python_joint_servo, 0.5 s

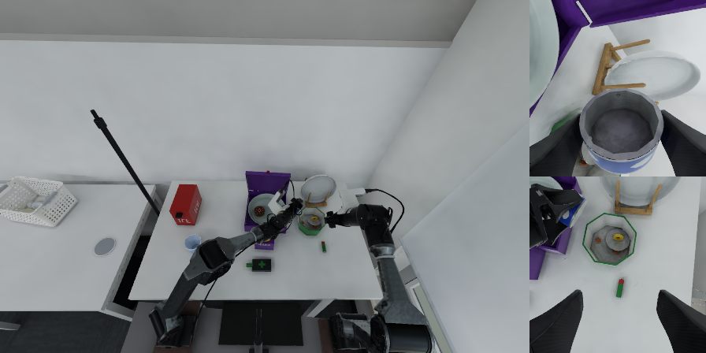R joints -1 73 -73 7 66 -13, 303 -278 263, 47 7 -88, 16 -99 1, 65. L joints -52 129 -98 -89 -15 2, 446 -157 124, 73 -50 -46, 25 -44 86, 66. Camera -96 -5 934, 66 -1 -75, 1 -100 2
right.servo_j([-0.021, 1.274, -1.268, 0.122, 1.154, -0.224])
right.gripper.move(0.065)
left.servo_j([-0.902, 2.248, -1.707, -1.552, -0.262, 0.031])
left.gripper.move(0.066)

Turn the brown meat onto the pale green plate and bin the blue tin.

right.servo_j([-0.169, 1.042, -0.649, 0.225, 0.712, -0.357])
right.gripper.move(0.066)
left.servo_j([-1.017, 2.330, -1.808, -1.441, -0.428, 0.709])
left.gripper.move(0.055)
